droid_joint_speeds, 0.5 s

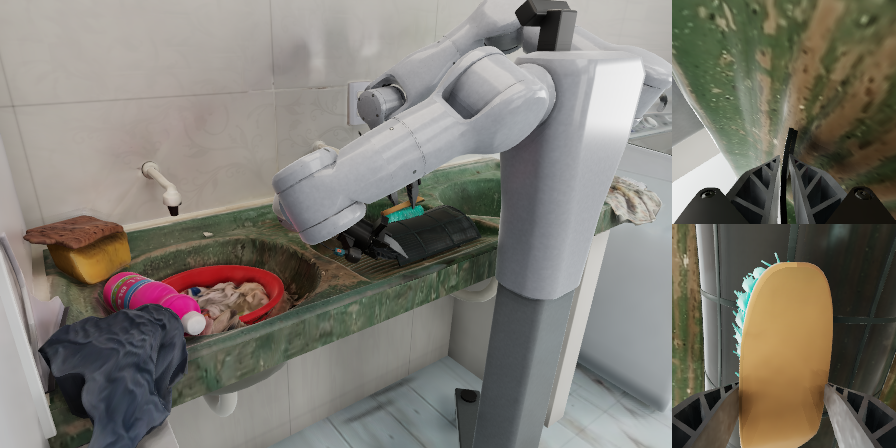R joints 28 -98 -49 -78 76 38 62, 341 34 81, -25 -13 -96, 95 15 -27, 47. L joints -119 27 145 -93 142 -42 86, 224 138 21, -49 -74 -47, 60 10 -79, 6. Camera -433 753 454, 77 -51 -38, -55 -83 0

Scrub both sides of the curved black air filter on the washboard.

[-0.07, -0.08, 0.07, 0.15, 0.06, 0.02, 0.00, 0.85, 0.00, 0.00, 0.00, 0.00, 0.00, 0.00, 0.00, 1.00]
